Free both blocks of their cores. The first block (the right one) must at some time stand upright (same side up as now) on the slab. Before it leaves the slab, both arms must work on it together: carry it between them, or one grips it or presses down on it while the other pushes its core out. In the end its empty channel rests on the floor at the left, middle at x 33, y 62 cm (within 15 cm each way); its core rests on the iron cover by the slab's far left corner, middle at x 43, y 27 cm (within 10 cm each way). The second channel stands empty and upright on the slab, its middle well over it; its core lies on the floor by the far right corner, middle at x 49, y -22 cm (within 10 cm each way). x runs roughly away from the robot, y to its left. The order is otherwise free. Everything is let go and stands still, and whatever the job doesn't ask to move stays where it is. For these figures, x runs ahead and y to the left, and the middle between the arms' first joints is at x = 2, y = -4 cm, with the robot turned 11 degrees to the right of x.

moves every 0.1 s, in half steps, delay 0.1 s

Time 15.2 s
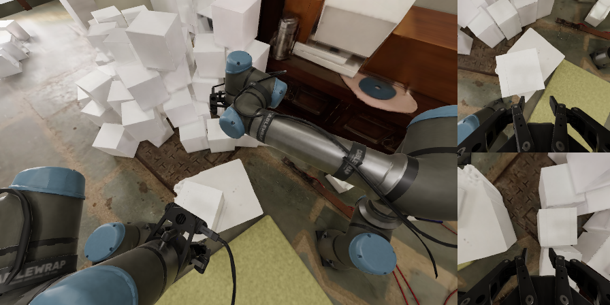C562 R497651363491600500495500600051 L470623250511597522589500455059

R498540601499492493500 L517496483502474499500
R501526570501494494495 L506498495500488500500
R500520550500496497495
R502508522
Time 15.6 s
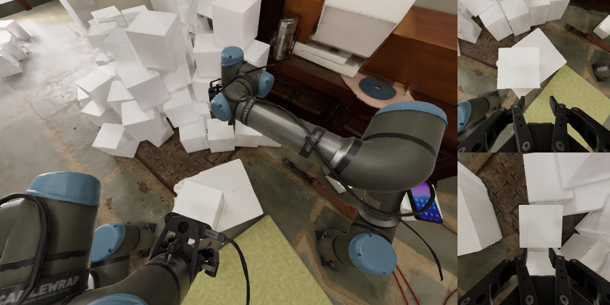C562 R497657379494600499490500599048 L473623248508597524595500469059

R500504510
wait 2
R490508503
R477514506
R448532512500502500500
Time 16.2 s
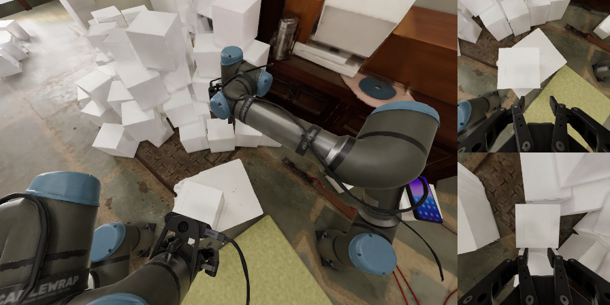C562 R496659382495600499489500599046 L473623248508597524595500469059

R429544518
R432558518500504500500
R446562514
R472552507
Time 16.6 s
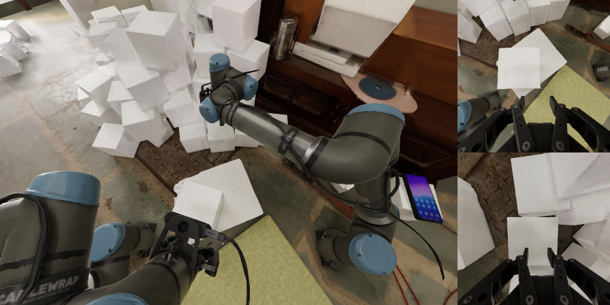C562 R485667384495600499491500600046 L473622248508597524595500469059

R487538503
R498524501
R502524499
R500518500
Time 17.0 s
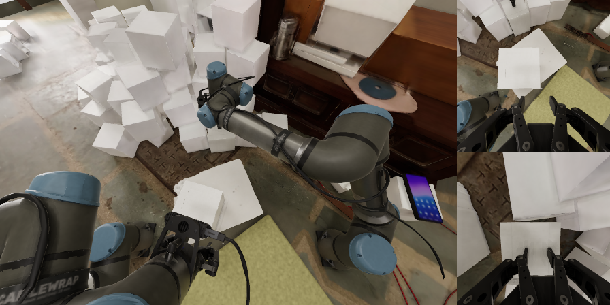C562 R482673385494600499491500600046 L473622248508597524595500469059

R500516500
R500510500
R500506500
R502504499
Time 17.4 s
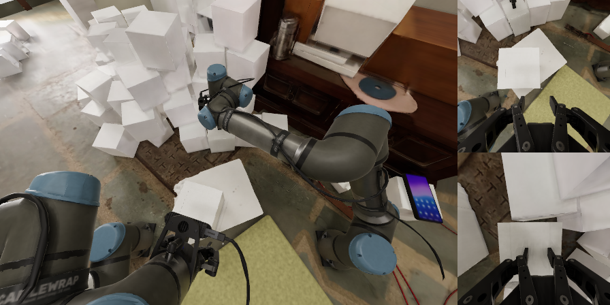C562 R482675385494600500491500600046 L473622248508597524595500469059

R502504499
R502504499
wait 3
R502504493
R503506487
R504506471
R505504459499498498500
R505504449
